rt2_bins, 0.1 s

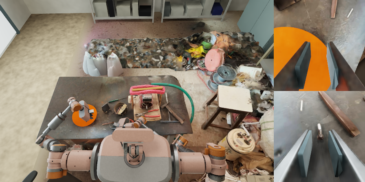R 367 216 18, 20 71 -68, 96 -27 0, 20. L 416 393 122, 5 -20 -98, -97 -26 0, 20. Camera -164 -36 1345, 57 4 -82, 2 -100 -3

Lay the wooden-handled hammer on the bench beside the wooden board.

0 128 123 136 128 128 128 192 128 128 128 128 128 128 190
